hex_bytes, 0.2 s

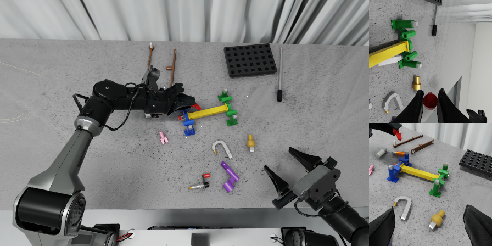R 237 573 128, -49 37 79, 81 -13 57, 68. L 13 588 296, 86 45 23, 45 -89 4, 14. Camera 740, 0 93 37, 100 0 0

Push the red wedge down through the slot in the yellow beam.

8028077FF7ED7FD8034F47FA7DE7F58287EC9BDFFF
